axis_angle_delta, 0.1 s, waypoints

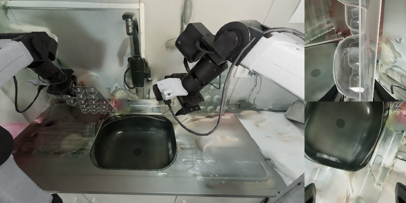R 276 -46 438, 31 39 -86, 79 39 47, 85. L 387 356 403, 49 -1 -87, 87 -2 49, 29. Camera -60 17 693, 80 1 -60, 2 -100 1

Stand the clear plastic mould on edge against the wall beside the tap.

right position: 0.0 0.0 -0.1; rotation: -0.78 -0.37 -0.51 0.4; gripper: 8.6
left position: 1.1 0.3 0.8; rotation: -0.20 0.61 0.77 1.9; gripper: 4.6
